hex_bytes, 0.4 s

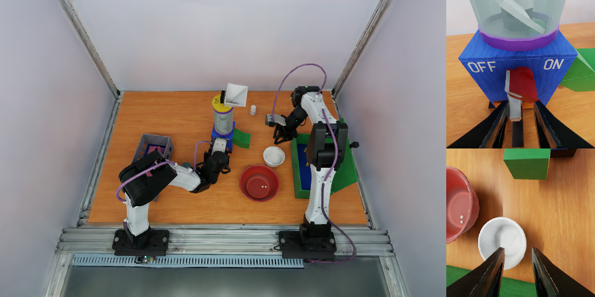R 213 867 554, -47 86 -21, 2 24 97, 30. L -22 888 521, 20 40 89, 97 1 -22, 30. Camera 966, -1 86 51, 100 1 0

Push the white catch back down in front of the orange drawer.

800800800800800800ADC8228107FA7F27F97F9AB6
